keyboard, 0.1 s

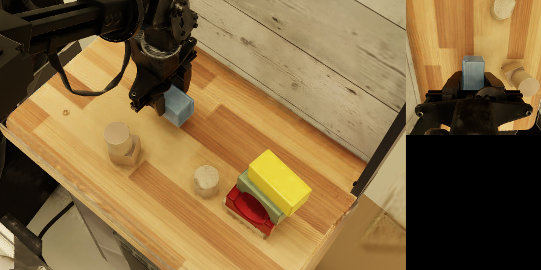R -42 558 346, -1 100 -1, -64 -2 -76, 28. Camera 615, 0 89 46, 100 0 0

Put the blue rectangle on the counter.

> f4 w1 q1 x11
